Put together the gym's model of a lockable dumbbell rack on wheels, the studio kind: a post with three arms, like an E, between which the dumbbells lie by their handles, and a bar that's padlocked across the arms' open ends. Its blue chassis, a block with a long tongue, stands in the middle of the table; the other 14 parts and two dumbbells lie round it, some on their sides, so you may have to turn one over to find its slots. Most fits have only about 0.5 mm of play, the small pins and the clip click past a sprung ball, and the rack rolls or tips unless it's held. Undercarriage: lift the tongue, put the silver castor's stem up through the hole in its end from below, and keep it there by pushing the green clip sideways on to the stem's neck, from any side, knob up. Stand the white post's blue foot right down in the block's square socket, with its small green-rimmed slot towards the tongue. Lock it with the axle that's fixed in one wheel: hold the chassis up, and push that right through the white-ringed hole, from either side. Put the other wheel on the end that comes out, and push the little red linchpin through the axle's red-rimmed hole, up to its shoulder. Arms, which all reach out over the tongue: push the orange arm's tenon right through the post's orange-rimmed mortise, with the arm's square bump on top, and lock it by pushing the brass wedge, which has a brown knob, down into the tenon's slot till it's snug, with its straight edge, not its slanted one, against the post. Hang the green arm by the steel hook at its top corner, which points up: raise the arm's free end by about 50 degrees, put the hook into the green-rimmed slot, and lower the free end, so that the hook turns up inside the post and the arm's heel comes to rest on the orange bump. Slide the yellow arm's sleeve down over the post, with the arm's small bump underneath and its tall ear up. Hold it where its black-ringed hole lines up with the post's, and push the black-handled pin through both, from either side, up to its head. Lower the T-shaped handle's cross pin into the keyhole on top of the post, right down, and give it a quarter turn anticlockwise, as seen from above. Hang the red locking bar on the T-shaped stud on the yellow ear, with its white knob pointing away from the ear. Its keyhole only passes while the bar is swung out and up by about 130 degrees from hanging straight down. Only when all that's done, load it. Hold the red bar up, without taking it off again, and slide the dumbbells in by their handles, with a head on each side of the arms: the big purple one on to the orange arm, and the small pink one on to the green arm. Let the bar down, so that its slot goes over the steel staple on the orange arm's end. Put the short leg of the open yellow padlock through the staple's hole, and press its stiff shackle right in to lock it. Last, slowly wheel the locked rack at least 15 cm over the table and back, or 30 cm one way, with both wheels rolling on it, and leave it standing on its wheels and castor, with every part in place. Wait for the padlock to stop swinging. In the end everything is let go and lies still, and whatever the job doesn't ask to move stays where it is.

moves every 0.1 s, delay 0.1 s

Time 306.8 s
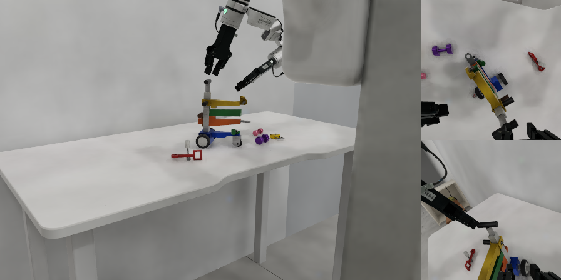C515 R524538553421553469491541591030e621454562 L502526530465593515431485429027e497457479

R497496495486511493500 L493501488498517501500
R496497495487511493500e504496500 L494502488498517501500
R496497495487511493500e505497500 L494502489499517502500
R497496495487510494500 L494501488499517502500
R497496495487511494500 L494501488498517502500
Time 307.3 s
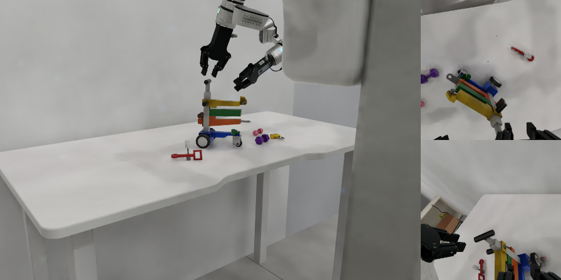C515 R522536550422555470518564574030e621450563 L500526524469592524411481459027e486458471

R496496494487511493500 L494501489498517502500
R496497493487511493500 L494501489499518502500
R496496495487511494500e502496500 L494501488499517503500
R497497494487512494500e503497500 L493501488499517503500
R497497495488511494500 L495501489500517503500
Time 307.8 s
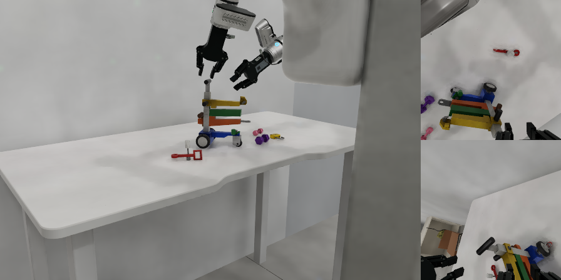C515 R520535547423558473540577551030e620447563 L498526519474591531403475493027e478458462

R497496494487512493500 L493501488500516503500e486505478
R496496495487512493500 L494501488500517504500e487506477
R497496494487512494500 L494502489500516504500
R497497494487512494500e501498500 L494502489500517504500
R497497494487512494500e501498500 L494504490498516504500
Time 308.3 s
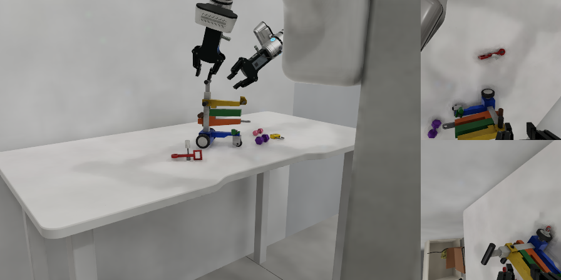C515 R518533543425561475558579518030e619443563 L497526514480590539408469524027e472458452

R496496495489511494500 L494508491495515504500
R496496494487512494500 L496510493493516503500
R496496494487512494500 L495511494492515502500
R497497494487512494500 L495512494492515502500e498502494
R497496494487512494500 L496512494492515501500e499504495
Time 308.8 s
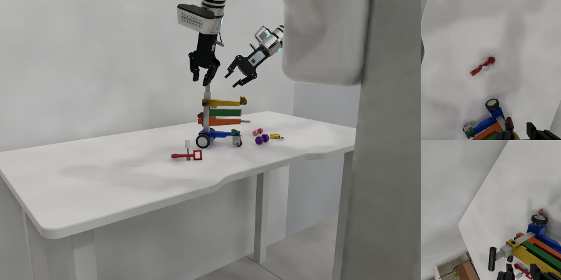C515 R516532540426563477567573486030e617441563 L494531511485593534423468555027e469455447

R497497494487513494500 L497513493492515500500
R497497494488513494500e499499500 L497512494492516501500
R496496493488513495500 L496512493492516501500
R496496493488512495500 L497511495493516500500
R497497493487513495500 L496511495494516500500
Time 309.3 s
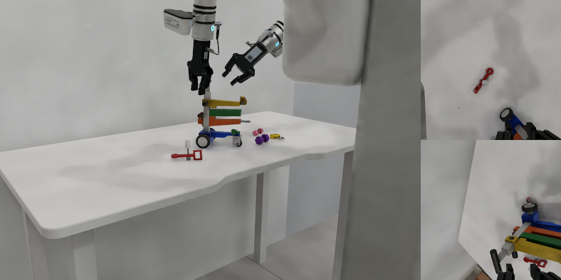C515 R515530538427565479567561457030e615440564 L493537508492597524443476578027e468455446

R496497493487513495500 L497511495494516500500
R497497492487513495500 L497511495494516499500
R497497492487513495500 L497511495494517499500e502506502
R497496492487513495500 L498511495494516499500e503508502
R497497492487513494500 L499512493494516498500
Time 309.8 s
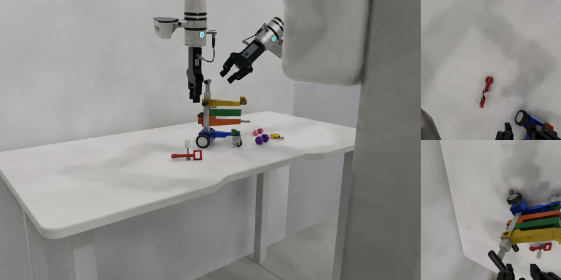C515 R513529535429567481558541429030e615442564 L491542506498599515471485595027e468456447

R497498493488513494500 L499512494495517497500
R496498493489513494500e500514500 L498512494495516497500
R498503495491513492500e495513500 L498512494495516497500
R500507497492514490500 L499512495495517497500
R500509499494513489500 L499512495495517497500
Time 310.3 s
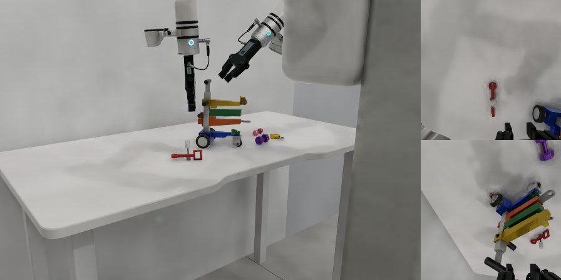C515 R512530533435574486538517409030e611446563 L489549503507600504506495600027e470458449

R499508499494513488500 L499511494496517496500
R499509502495514488500 L499511494496517495500
R498508501496513488500 L498512494496516496500
R499509501497514489500 L499512495496516496500
R498508501497515489500 L500511494496517495500
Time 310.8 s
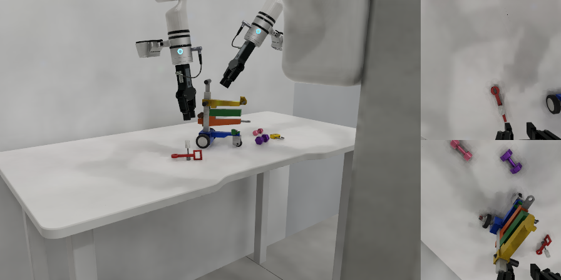C515 R512535534448585493518503402030e600446562 L487554500513599495535500594027e473460453

R499510501498514489500 L500511494497517494500
R498508500498513491500e475506491 L500511495497515494500
R499505499499508494500e485506494 L500507497498509497500
R500504500499507495500 L502505498499507497500
R500505501499509495500 L500506497499509496500
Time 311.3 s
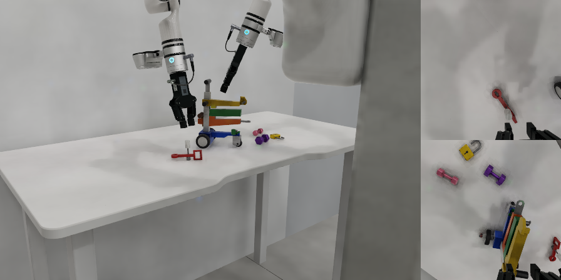C515 R512539535462592501494498400030e588447558 L486559498519597487560499580027e478463460

R499505500499510494500 L499507496498509496500
R500504499499507495500 L502504498498507497500
R500503499500506496500 L502504499499507497500
R500504500500508495500 L501505498499508496500
R500503499500504497500 L501503498499504498500
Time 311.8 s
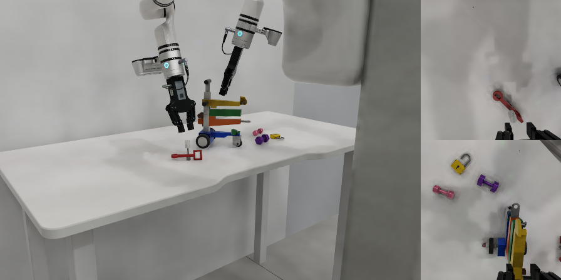C515 R511541535470595505478498402030e582448555 L485562497523596482571497570027e482464464

L503501500
L502500500
hold
hold
hold
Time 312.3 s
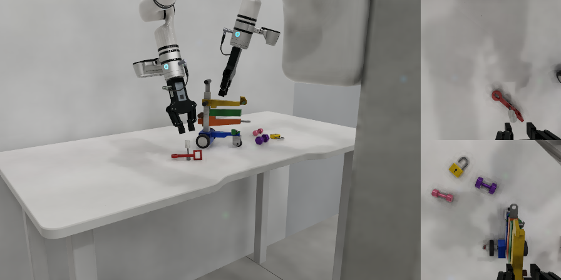C515 R511541535471596505478498403030e580448554 L486562497523595481572496570027e483465465

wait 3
R498507501 L501507498
R496513502 L502512496
R496514500 L504513495
R498508500 L503508497
R498507500 L503507499
R497508500 L503508499
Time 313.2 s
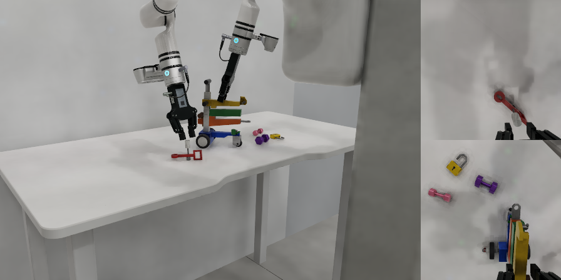C515 R510546535471596505478499403030e579451553 L487566495523596481571497570027e484467465

R497508499 L503508498
R497507500 L503508498
R498506500 L502506499
R498506500 L503505499
R498506500 L502505499
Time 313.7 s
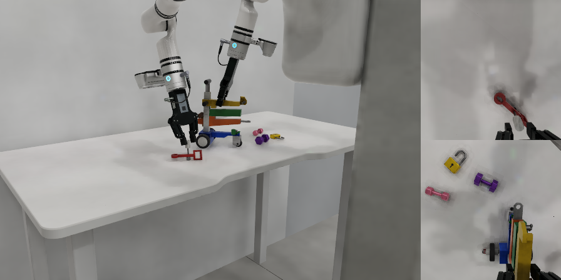C515 R509550535471596505478498403030e578453552 L488569495523596481572497570027e485469465

R499503500 L502504499
L501502499
R499500499500500499470 L501501500500500499472
R499500499500500499470 L501500500500500499472
R499500499500500500481 L502499501500500500484
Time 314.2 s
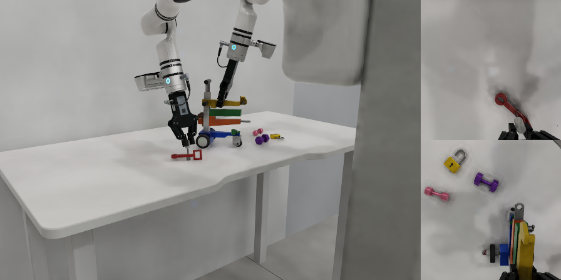C515 R509551535472596505478499403018e578453552 L487571494523595481571496570012e485470465

R499500500500500500483 L502499501500500500488
R499500500499500500483 L499500500500500500488
R500500500499500500483 L499500499500500500488
L501500500
hold
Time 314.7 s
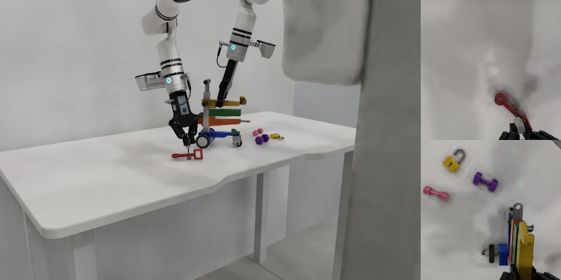C515 R509551535472596505478498403018e578454552 L488570495523595481572496570012e485469465

hold
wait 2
L500497500
L500494500
L500486500
L501480501501499499490
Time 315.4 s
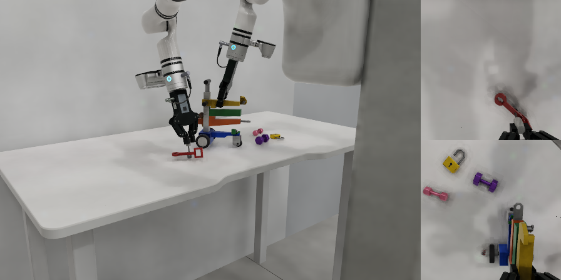C515 R509551535472596505478498403018e578454552 L488568494523595481571496570012e482469462

L507481504507498496490
L512484506512497494490
L514488505515495493490
L515491506516494493490
L517492506516494492490
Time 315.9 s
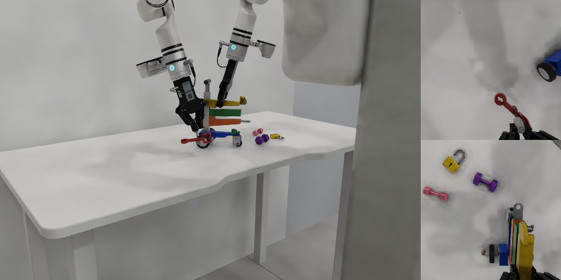C515 R509551535472596505478498403018e578454552 L495560498533594503566475571012e473468446

L518492507516495492490
L518492507516494492490
L518492507516494492490
L518492507516495492490
L519492507516495491490
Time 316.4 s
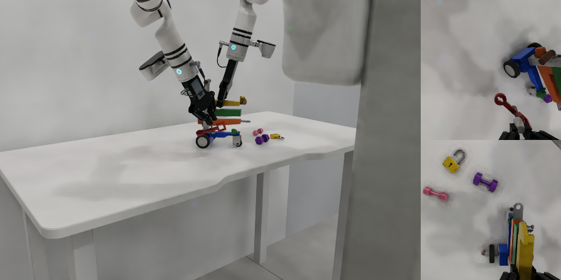C515 R509551535472596505478498403018e578454552 L505555503544583533555446563012e472475424

L520491507516494491490
L521491507516494491490
L521491508516494491490
L520491508515493491490
L521490509516494491490
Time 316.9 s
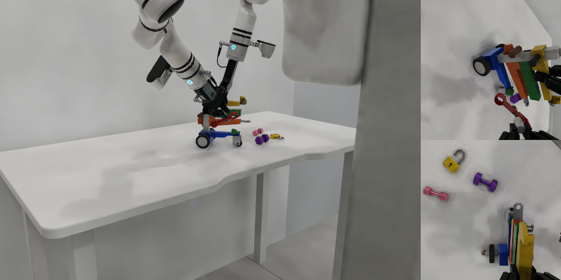C515 R509551535472596504478498403018e578454552 L514551507550565557543424550012e481484409

L521490509516494491490e541527480
L521490509516493490490e545527485
L522490508516493490490
L521489509515493490490
L519490509514494491490
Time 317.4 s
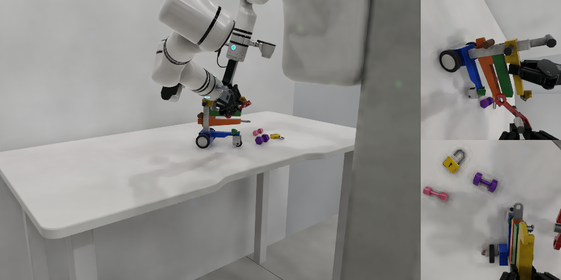C515 R509551535472596504478498403018e578454552 L524546511550536579527407525012e502496401

L513492507510496493490
L510493506508497494490
L509493506508497495490
L510494505507497495490
L508494504507497496490
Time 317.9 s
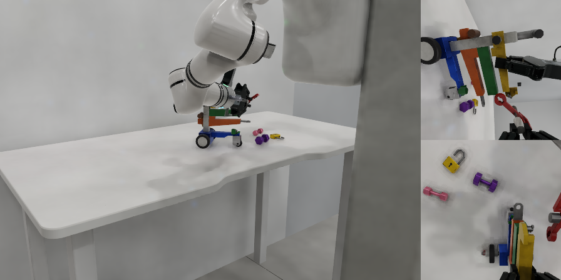C515 R509551535472596504478498403018e578454552 L530543514549520585518402512012e513501403

L506495504505498497490
L506495504505498497490e502501503
L505495504506498497490e501501504
L505496503505498496490
L504495503503499498490
